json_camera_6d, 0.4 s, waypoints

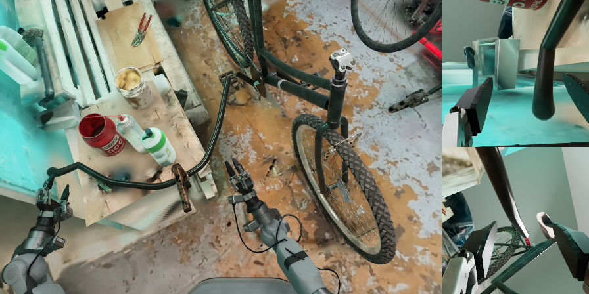R 34 53 1048, -48 -88 3, 39 -25 -88, 57. L -552 117 1005, -5 -79 61, 29 58 76, 67. Camera 997, -8 -38 -92
{"right": {"position": [0.034, 0.053, 1.048], "rotation": [-0.784, 0.410, -0.466, 0.395, -0.251, -0.884], "gripper": 0.057}, "left": {"position": [-0.552, 0.117, 1.005], "rotation": [0.957, -0.211, -0.198, 0.286, 0.580, 0.763], "gripper": 0.067}}

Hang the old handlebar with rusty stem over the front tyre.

{"right": {"position": [0.003, 0.040, 1.065], "rotation": [-0.782, 0.540, -0.310, 0.268, -0.157, -0.951], "gripper": 0.051}, "left": {"position": [-0.557, 0.129, 1.046], "rotation": [0.988, -0.151, -0.042, 0.123, 0.580, 0.805], "gripper": 0.063}}
